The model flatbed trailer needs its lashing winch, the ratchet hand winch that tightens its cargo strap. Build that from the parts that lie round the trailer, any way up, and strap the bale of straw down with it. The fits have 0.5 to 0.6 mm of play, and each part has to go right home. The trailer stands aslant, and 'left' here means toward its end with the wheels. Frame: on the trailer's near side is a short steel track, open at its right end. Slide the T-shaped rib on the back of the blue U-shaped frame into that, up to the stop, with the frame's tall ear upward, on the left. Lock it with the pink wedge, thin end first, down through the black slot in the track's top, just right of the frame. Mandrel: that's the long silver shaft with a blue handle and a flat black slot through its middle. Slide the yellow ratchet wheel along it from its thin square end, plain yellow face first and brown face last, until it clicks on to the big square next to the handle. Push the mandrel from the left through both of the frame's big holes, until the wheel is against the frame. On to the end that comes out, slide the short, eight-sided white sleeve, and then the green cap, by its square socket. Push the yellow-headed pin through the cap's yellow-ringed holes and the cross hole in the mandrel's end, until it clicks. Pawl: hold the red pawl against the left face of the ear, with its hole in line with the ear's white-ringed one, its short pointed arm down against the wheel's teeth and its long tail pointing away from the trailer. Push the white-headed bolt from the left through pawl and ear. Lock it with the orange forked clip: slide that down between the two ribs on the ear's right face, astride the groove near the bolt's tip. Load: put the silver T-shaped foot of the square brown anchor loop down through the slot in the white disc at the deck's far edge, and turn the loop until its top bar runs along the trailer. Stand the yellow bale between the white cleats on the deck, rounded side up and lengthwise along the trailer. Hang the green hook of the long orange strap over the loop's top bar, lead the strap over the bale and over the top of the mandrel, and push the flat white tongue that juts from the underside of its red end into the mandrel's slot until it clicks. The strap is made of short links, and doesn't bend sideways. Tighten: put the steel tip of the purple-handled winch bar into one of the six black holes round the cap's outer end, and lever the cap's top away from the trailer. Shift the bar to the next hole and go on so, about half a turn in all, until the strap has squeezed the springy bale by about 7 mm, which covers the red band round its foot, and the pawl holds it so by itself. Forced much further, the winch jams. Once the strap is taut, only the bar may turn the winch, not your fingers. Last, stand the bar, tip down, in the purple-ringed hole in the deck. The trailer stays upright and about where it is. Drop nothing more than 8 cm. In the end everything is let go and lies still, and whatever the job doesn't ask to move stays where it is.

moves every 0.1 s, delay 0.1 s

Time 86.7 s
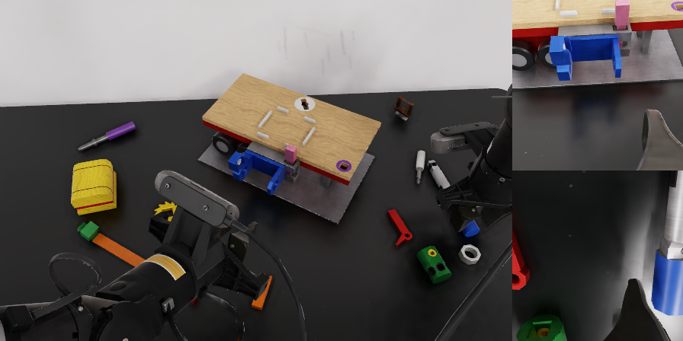C551 R577638334500600496598500518040 L495612321547550573583503445023

R500512499
R500511499
R500508499
R499505499
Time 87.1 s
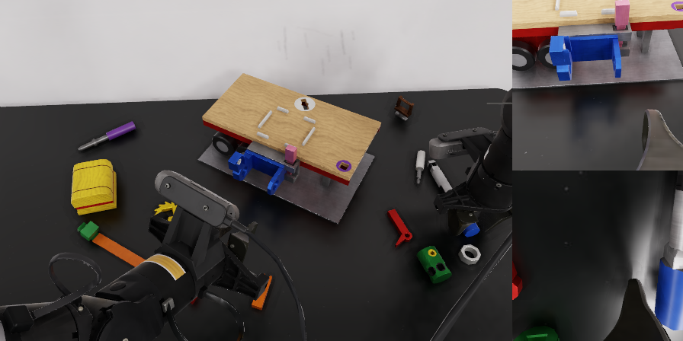C551 R577641334500600496598500518040 L495612321547550573583503445023

R499503499
R499503498
R499503499
R499502499
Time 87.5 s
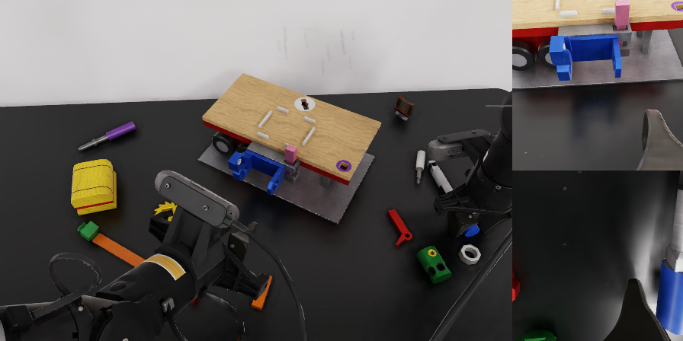C551 R577642333500600497598500518040 L495612321547550573583503445023

R499500500500500500460
R499500500500500500460
R500500500500500500474
R500500500500500500479
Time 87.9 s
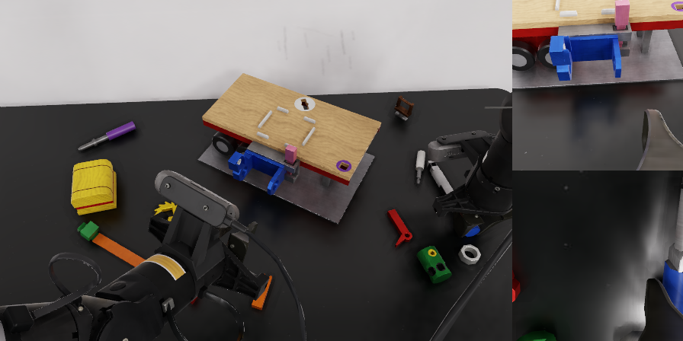C551 R577642333500600497598500518021 L495612321547550573583503445023

R500500500500500500479
R500500500500500500479
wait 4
R501497499
R501493499
R501482496501502500490
R501472493503504500490
R498460485506509500490
R495453477509513500490
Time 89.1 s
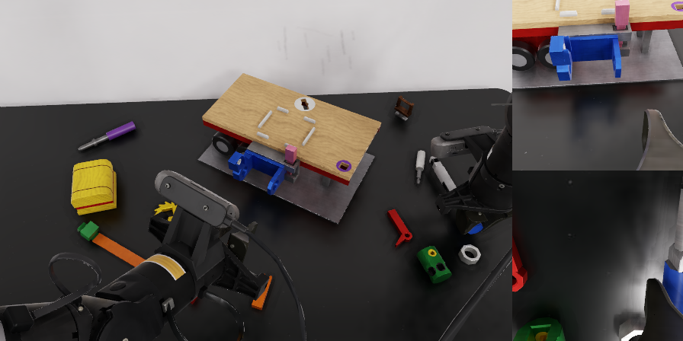C551 R577636332500600500599500515021 L495612321547550573583503445023

R488458471509514501490
R482465469509514502490
R482474473508512503490
R477482474506510503490
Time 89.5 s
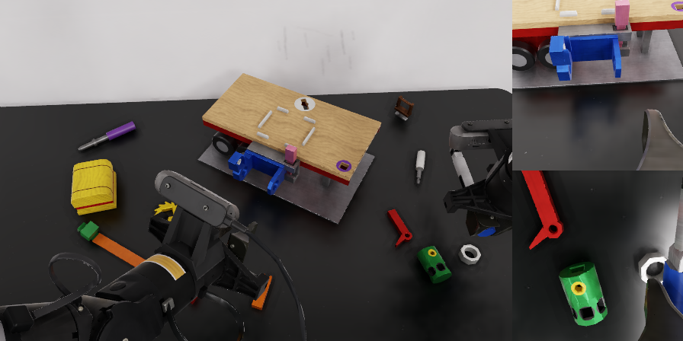C551 R572625322499600509600501501021 L495612321547550573583503445023

R472488475504508503490
R471491477504508503490
R468496480502505503490
R466499483501503503490
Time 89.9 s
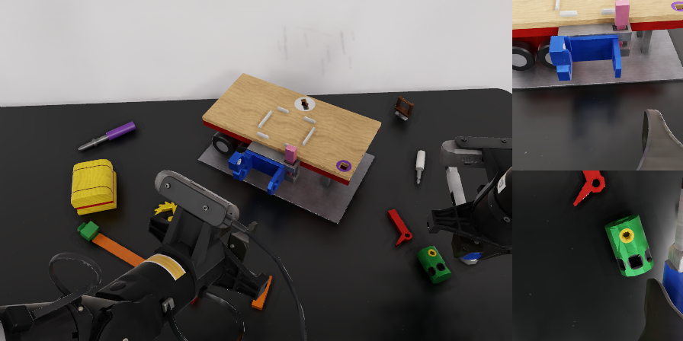C551 R562623313497599511600504493021 L495612321547550573583503445023

R465502485501502503490
R464504485500500502490
R464507485499499502490
R464508486498498501490
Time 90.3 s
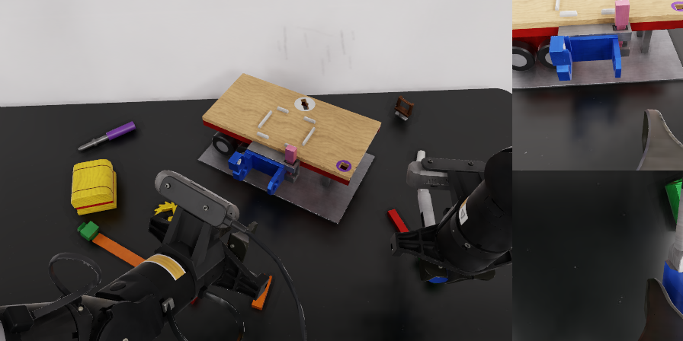C551 R550625307495599509600506494021 L495612321547550573583503445023

R465512484496497500490
R465514483496497499490
R464513484497496499490
R464513484497496499490
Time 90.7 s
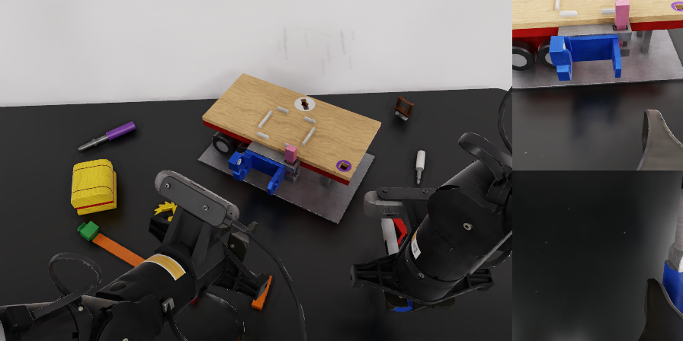C551 R539631299496600502600504498021 L495612321547550573583503445023

R466512486498496498490
R471511487498496498490
R479506494
R484506496500498500490
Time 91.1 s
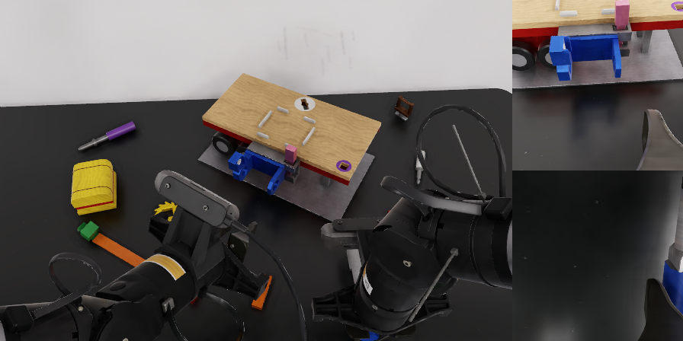C551 R530635293500600497600501504021 L495612321547550573583503445023

R486506497
R487507498501499500490
R487506498501499500490
R491503501
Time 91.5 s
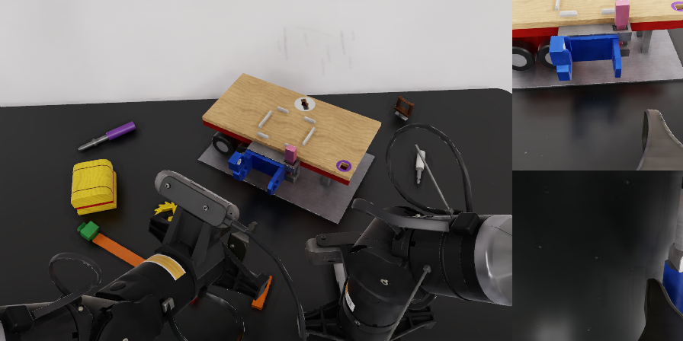C551 R527639291501600496600499505021 L495612321547550573583503445023

R492502503
R494503504
R494505504
R495505504501500501490
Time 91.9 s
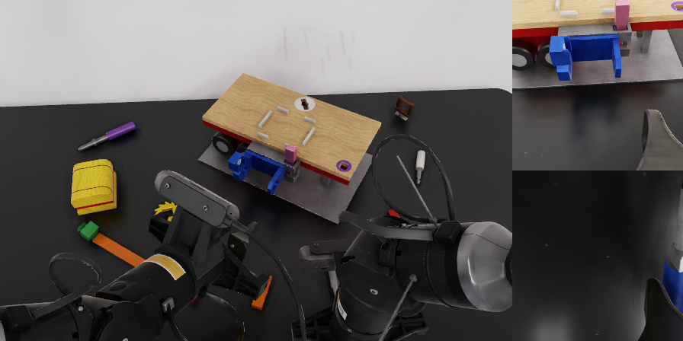C551 R526640290501600496600500506021 L495612321547550573583503445023

R496504503
R498504502
R498502502
R498501502
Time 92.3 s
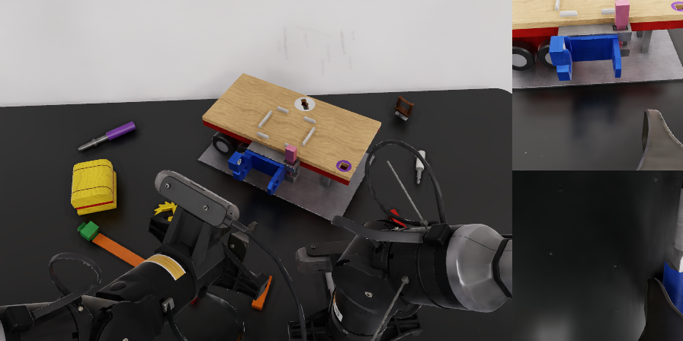C551 R525642291500600497600500506021 L495612321547550573583503445023

hold
hold
R499500501500500500515
R499500501500500500515
R499500501500500500513
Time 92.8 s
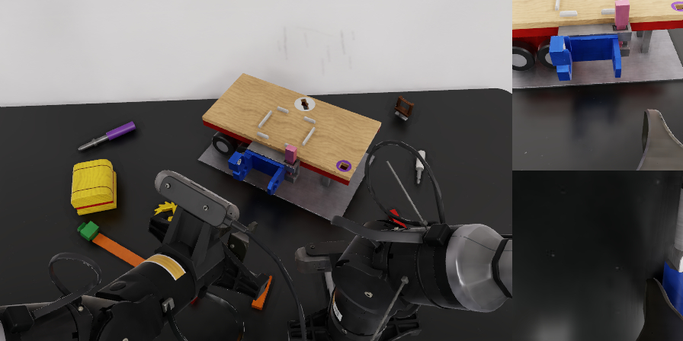C551 R525642291500600497600500506033 L495612321547550573583503445023

hold
hold
hold
hold
R500498501 L495500503499498499540
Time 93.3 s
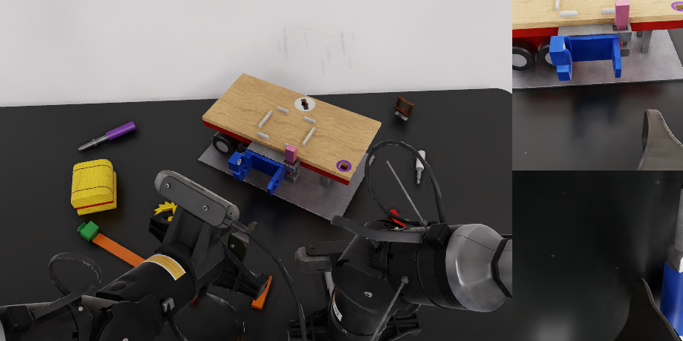C551 R525642291500600497600500506035 L495612321547550573583503445023

R500496500 L490500506497497498540
R501491500 L478502512492494498528
R501486501 L470504516488493497508
R501481501 L464508517485492498500
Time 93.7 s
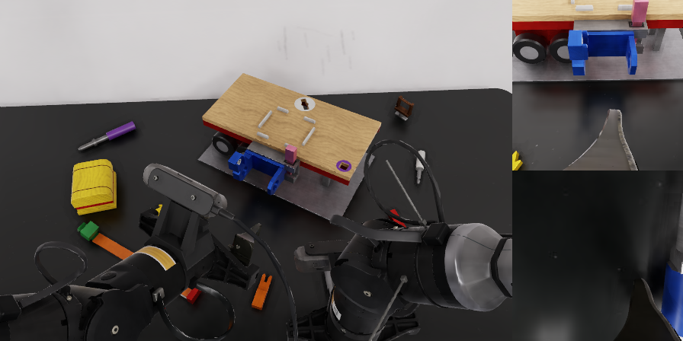C551 R525641291500600497600500506035 L489613325544554572586497450064

R501478500 L462510516482491499500
R502481500 L472509510486493500500
R502484500 L473511510485493502500
R502486499 L471514511483493503500
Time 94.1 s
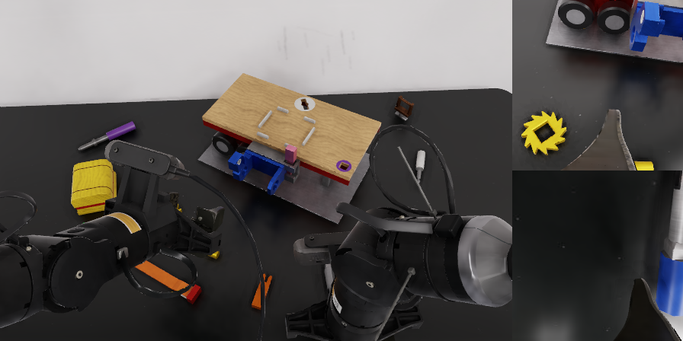C551 R525637291500600497600500506035 L478615329538565566591489459064

R502488499 L469518514480493506500
R501491500 L470522513478493508500
R501492500 L480519507483495507500
R501493500 L482520507485495508500
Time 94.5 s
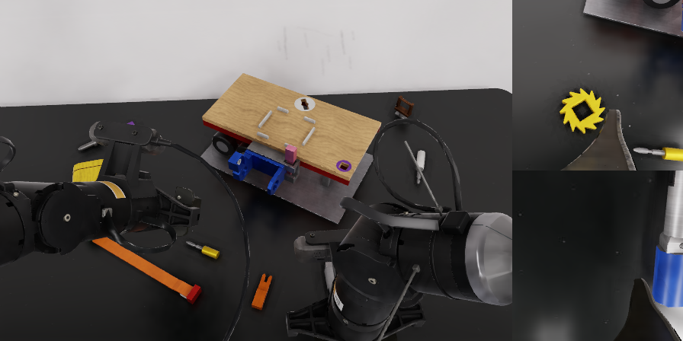C551 R525636291500600497600500506035 L469619334528579554594488469064

R501493500 L485519508486496508500
R501493500 L485519509486496508500
R501495500 L487517508487496508500
R501497500 L490516506489497507500
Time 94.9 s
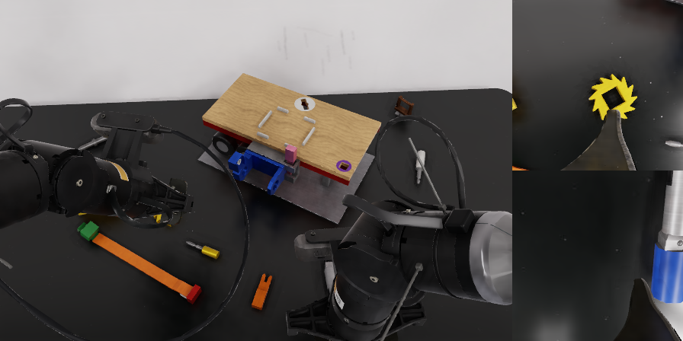C551 R525635291500600497600501506035 L465623337520587545596492474064

L492514504491497507500
L492513504493498506500
L493512504493498505500
L495510502495499504500
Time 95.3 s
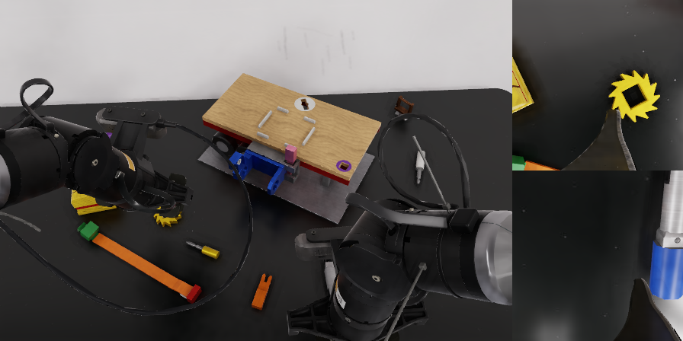C551 R525634291500600497600501506035 L463625339513591539597496476064

L496511502495499504500
L497511502494499504500
L498510502495499504500
L498508500496499503500
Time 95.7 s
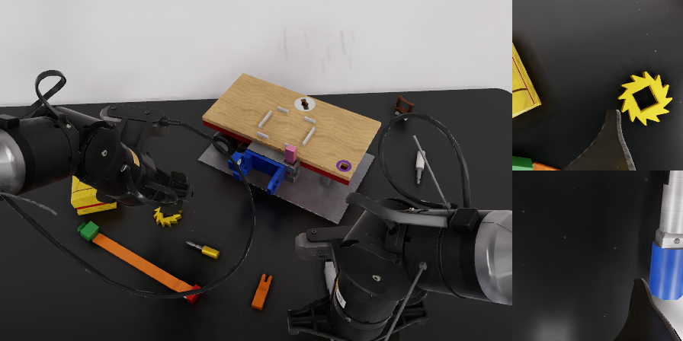C551 R525634291500600497600501506035 L462627341509593535597499478064

L498507499498499501500
L499506498
L499506498
L500506498
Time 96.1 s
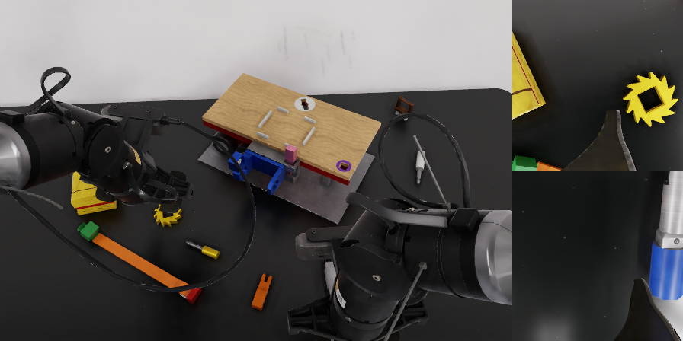C551 R525634291500600497600501506035 L462627341508593535598500478064

L500506498
L500504498
L500503499
hold
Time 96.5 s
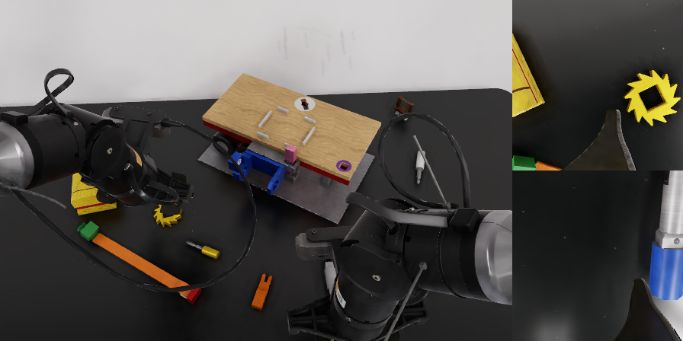C551 R525634291500600497600501506035 L462628341508594534598500478064

hold
hold
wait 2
L499504502
L499509503
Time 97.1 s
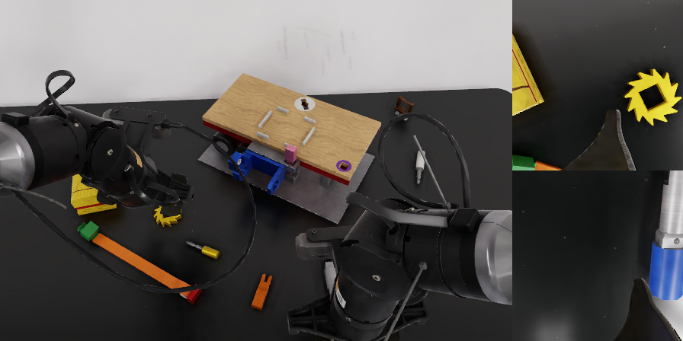C551 R525634291500600497600501506035 L462629341508594534598500478064

L500517505
L501520506
L501518506
L500515505
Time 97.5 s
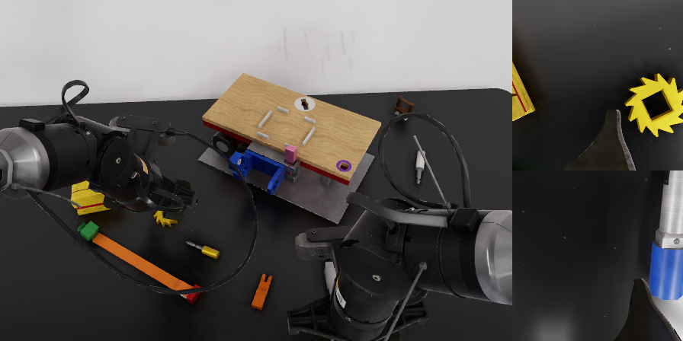C551 R525634291500600497600501506035 L462635342508594533598499478064

L500513505
L499511505
L499510504
L499508503
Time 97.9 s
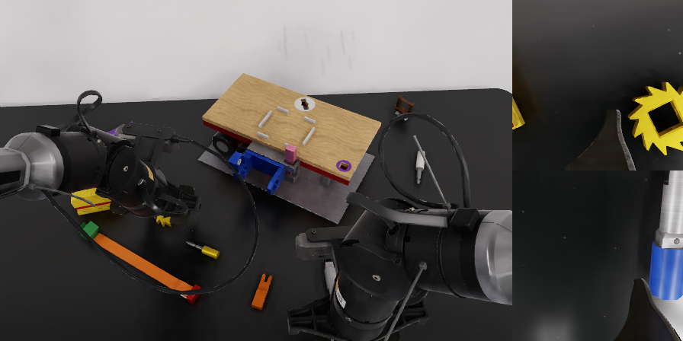C551 R525634291500600497600501506035 L463639343508594533598499478064

L499508503
L500508503
L499507503
L499504502
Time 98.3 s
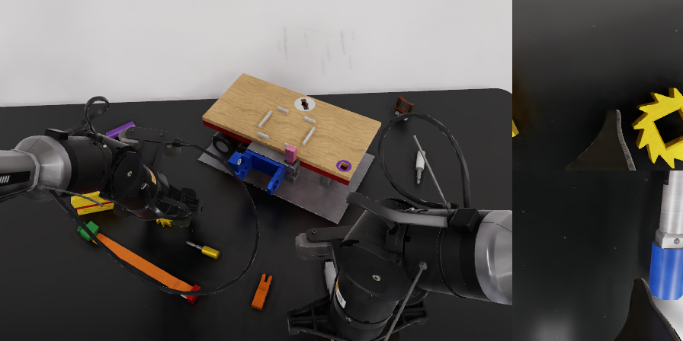C551 R525634291499600497600501506035 L463642344508594533598499478064

hold
hold
hold
hold
hold
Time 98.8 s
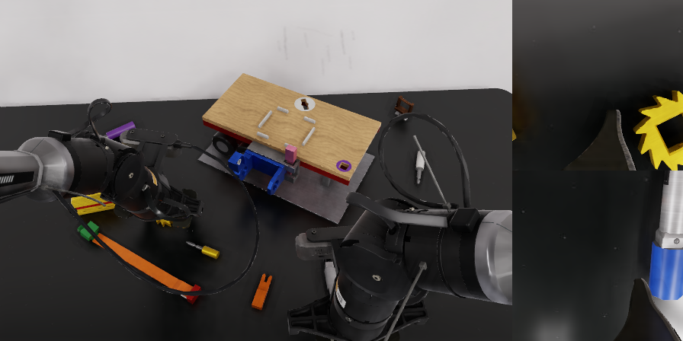C551 R525634291499600497600501506035 L463642344508594533598499478064

hold
hold
L500500500500500500460
L500500500500500500460
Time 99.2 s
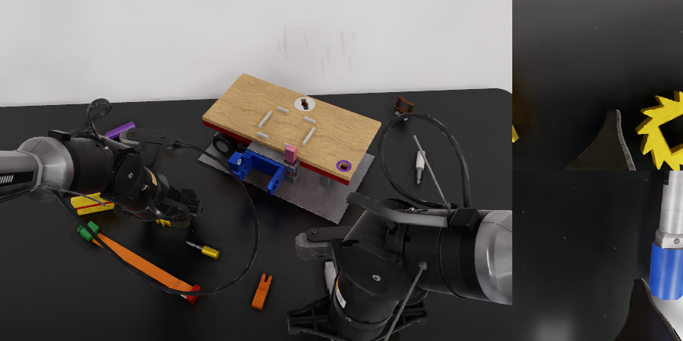C551 R525634291499600497600501506035 L463642344508594533598499478050

L500500500500500500460
L500500500500500500460
L500500500500500500460
L500500500500500500460
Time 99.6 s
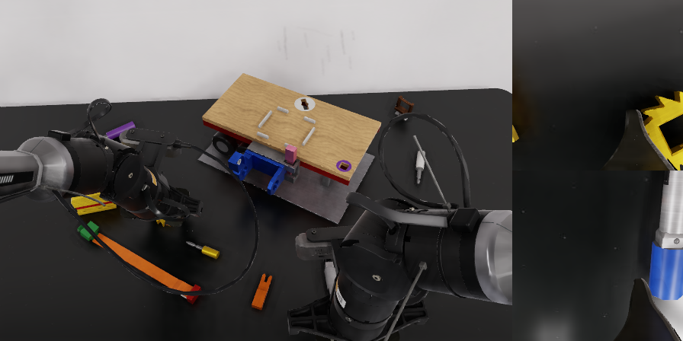C551 R525634291499600497600501506035 L463642344508594533598499478043

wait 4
R503498498499502500500 L501496500
R505495495498503501500 L501493500
R512490491495508503500 L505486496501500499490
R518487485492512505500 L509478492502499497490
R521485482490515506500 L517472484504497493490
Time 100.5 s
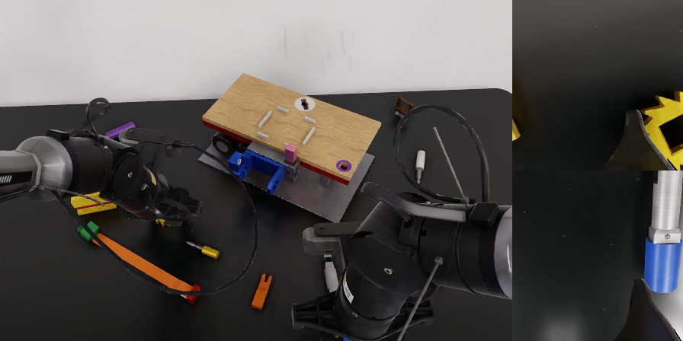C551 R527631290495600495600505499035 L463640344508594534598499479043

R520484481489516506500 L525471476505497489490
R515489485490512505500 L523478478504497490490
R512490487490512505500 L526480477505496488490
R511490488490512505500 L528480475506495486490
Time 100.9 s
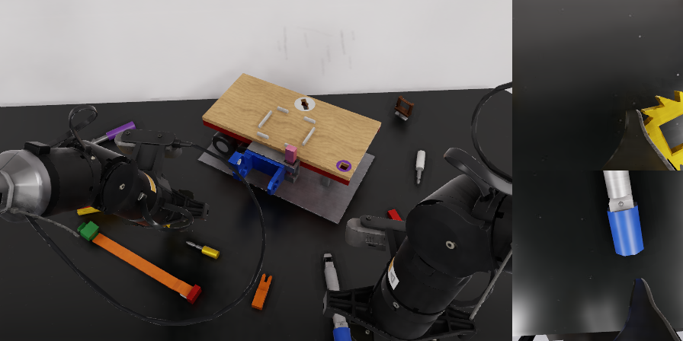C551 R532626287486598487598511482035 L468633337515591538598491481043

R510491488491512505500 L528481475506495485490
R509491488490513506525 L529482473505494483490
R508490489489514506525 L530482471505494482490
R506492491491512505513 L526485476504495484490
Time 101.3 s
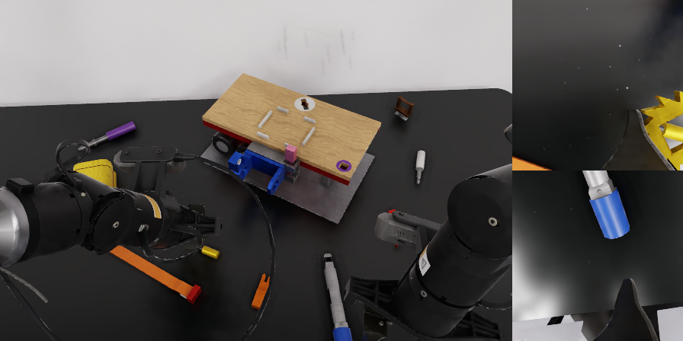C551 R535622285477596482593516466058 L477629327527586544596477486043

R504492492490513506500 L527486475503494483490
R502492493489515508500 L528486473502493481490
R499492495487518509500 L530487472501492479490
R496492497486519509500 L530488473500491478490
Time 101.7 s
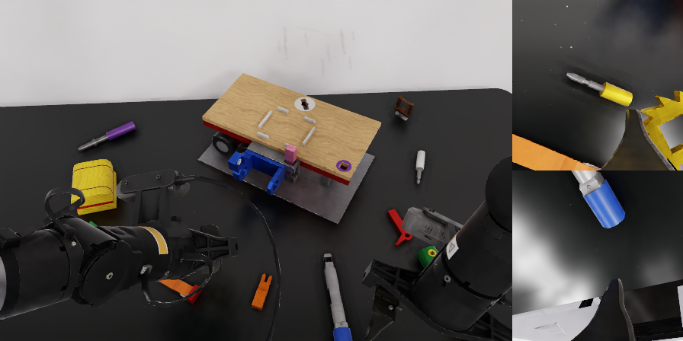C551 R536619284466591478584519449059 L485627318539579547592461491043

R492493501486519509500 L529490477499492478490
R489495503486519510500 L528492479498492479490
R485498507485520510500 L529493481497492479490
R482500509485520510500 L530495482497493481490
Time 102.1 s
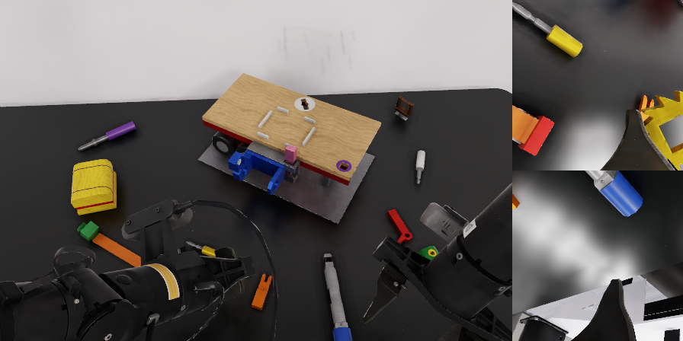C551 R533616287451584476569521431059 L493626310550571549581442502043

R479503512484520509500 L529498485496493482490
R476504515485520509500 L526502487495492484490
R474505519486520509500 L520502491495494488490
R472505524488520509500 L515502494497495491490
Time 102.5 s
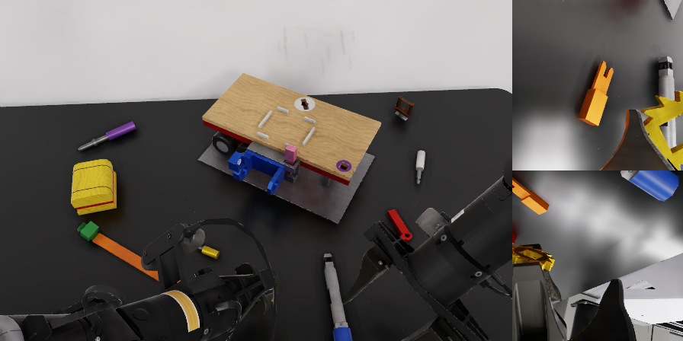C551 R526617291438574475552515416059 L502626305558564550570429510043

R473505525489518508500 L509501497498497495490
R475505523490517507500 L505500499499498497490
R483504515493511504500 L503499499
R485504512494509503500 L502499499
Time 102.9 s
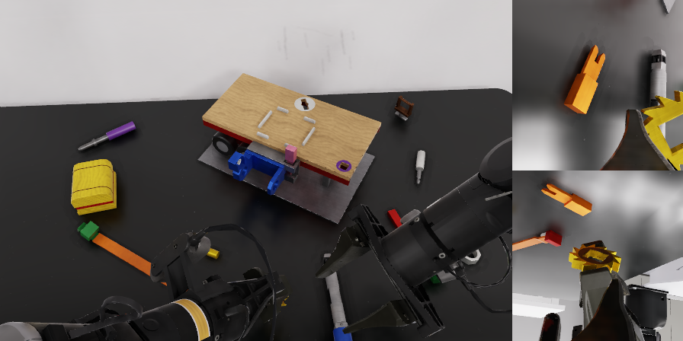C551 R519618298428567481535510407059 L503627305559563551567427513043

R485505511495508503500 L502499500
R488505509496506502500 L502499500
R489505509496506502500 L502499500
R489504508496505502500
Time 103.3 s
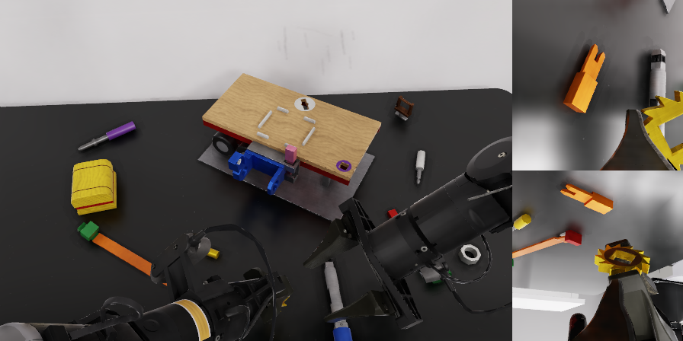C551 R515619301425565483529508405059 L504627305559563551566426514043

R489504508496505502500
R490504507496504501500
R491504507496504501500
R491505506496504501500
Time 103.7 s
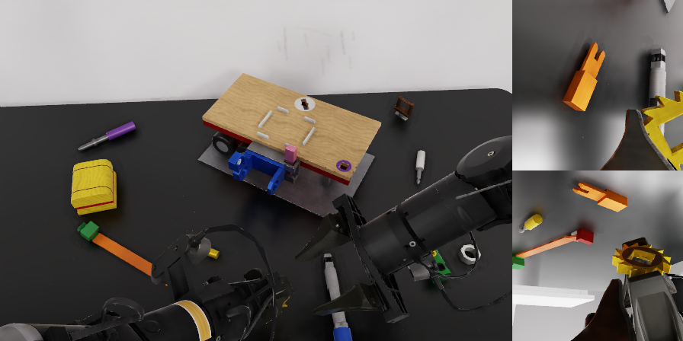C551 R513619303424563484525506403059 L504627304559563551566426514043

R491505505497504501500
R492504505497503501500
R494503504498502501500
R496503502
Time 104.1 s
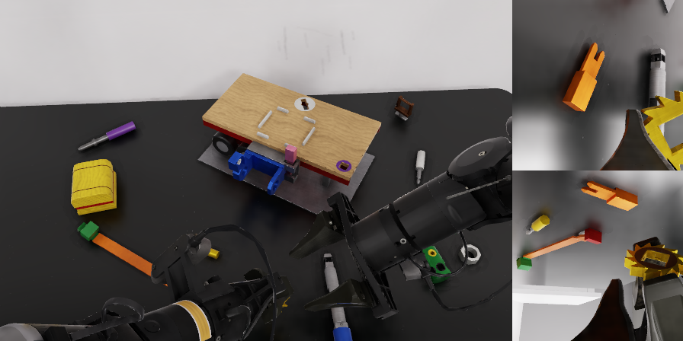C551 R511620304423562486522505403059 L504627305559563551566426514043

R497503501
R498503500
R498503500
R498503500
R498503500
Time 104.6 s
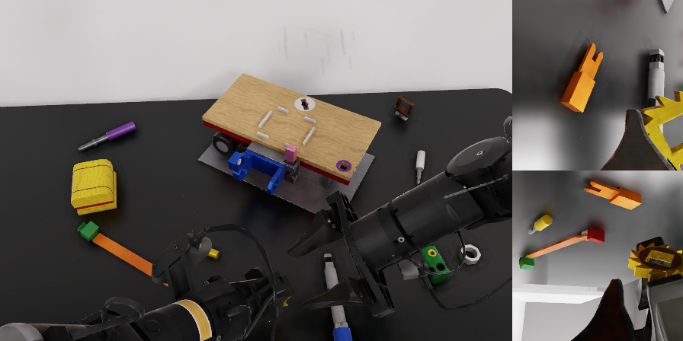C551 R511620305422561486522504402059 L504627305559562551566426514043

R499502500
hold
hold
hold
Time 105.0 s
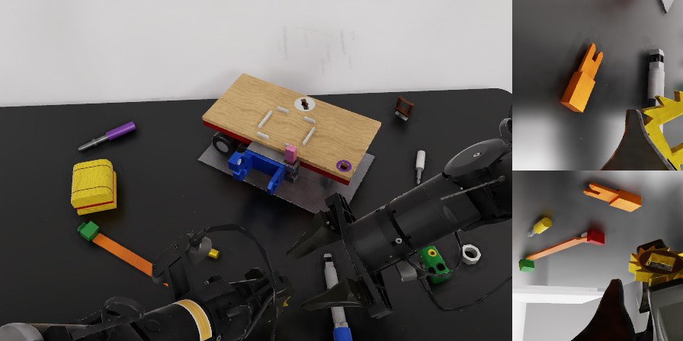C551 R510621305422561485521504402059 L504627305559562551566426514043

R498501500
R496503499
R492506499
R489508498
R487509498
R488509498
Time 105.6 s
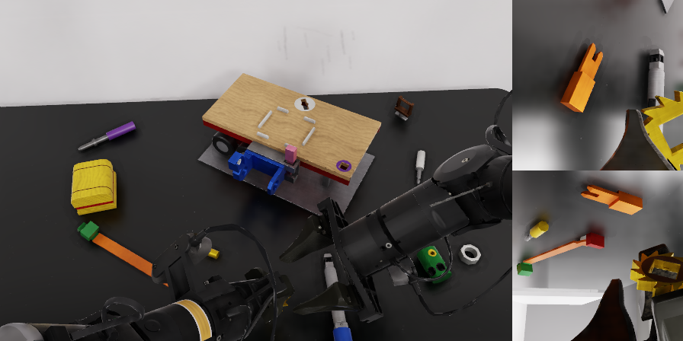C551 R507623304422561485521503402059 L504627305559562551566426514043

R490507499
R492506499
R493505499
R493505499
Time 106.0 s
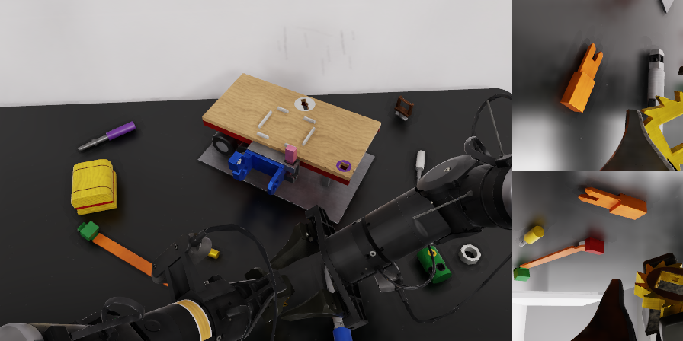C551 R504625303422561485521503402059 L504627305559562551566426514043

R493505500
R494504500
R494504500
R496502500
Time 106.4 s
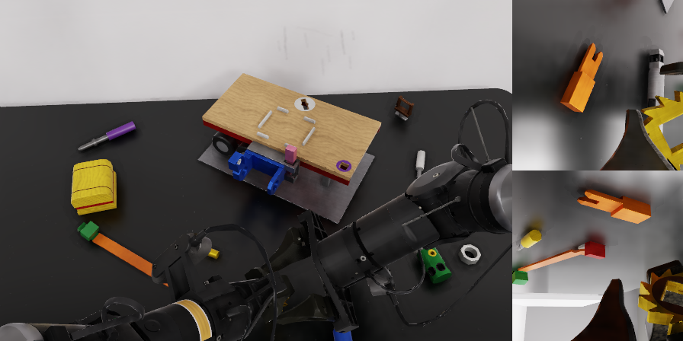C551 R502627303422561485521503402059 L504627305559562551566426514043

hold
hold
hold
hold
R500500500501500501460
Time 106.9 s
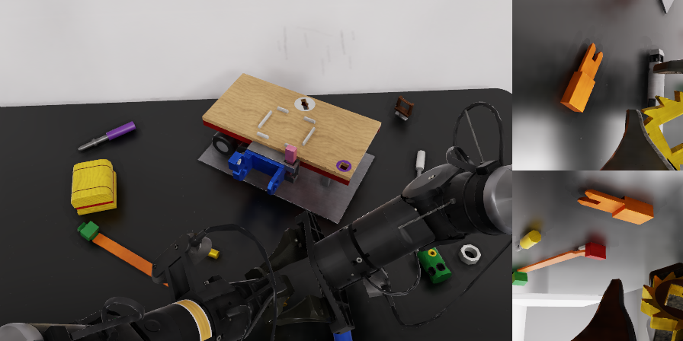C551 R502627303422561485521503402059 L504627305559562551566426514043

R500500500500500501460
R501500499500500500460
R501500499500500500460
R501500499500500500460
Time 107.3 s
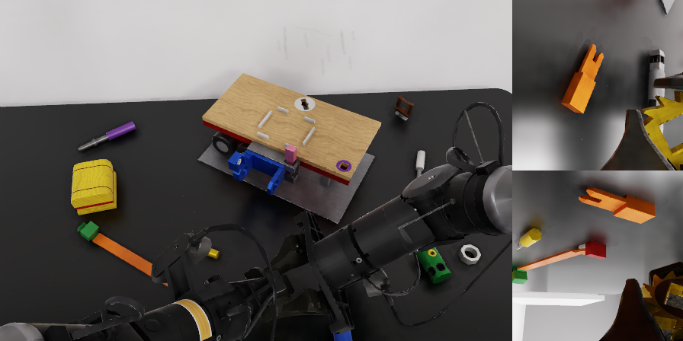C551 R501627303422561486521504402043 L504627305559562551566426514043

R501500499500500500460
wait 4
L500500500500500500514
L500500500500500500513
L500500500500500500511
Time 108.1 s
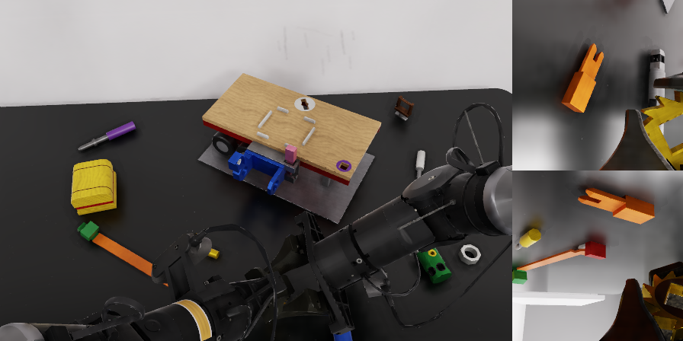C551 R502627303422561485521504402043 L504627305559563551566426514054

hold
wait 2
R504498499502499499490 L498499499
R507497497504498498490 L497498498
R515495494509497496490 L494494496
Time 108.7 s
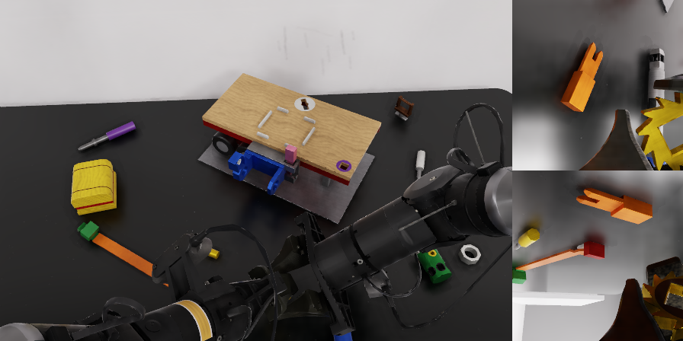C551 R502627302422561486522505403043 L504627305559562551566426514054

R522494492514495494490 L491491493
R528492492518493492490 L487491488500502502500
R531492493521492491490 L485492485500503504500
R532493493521492490490 L486496483501506507500
